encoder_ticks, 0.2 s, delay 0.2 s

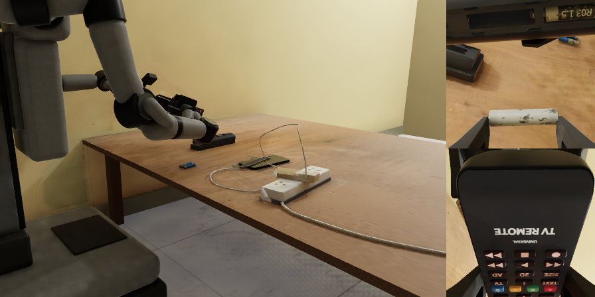R joints -7 10 -20 -77 -51 -66 -11, 439 95 157, 13 98 12, 36 -16 92, 46. L joints 11 51 9 -117 28 20 -75, 419 181 129, 15 -91 -39, -94 -25 22, 42. Camera -258 -1025 341, 62 75 -25, 77 -64 0
1969,2165,1820,1169,1463,1296,1917,46,2176,2624,2154,716,2363,2281,1190,42

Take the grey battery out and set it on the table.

1969,2166,1820,1168,1463,1296,1917,0,2275,2700,2207,641,2288,2259,1254,37
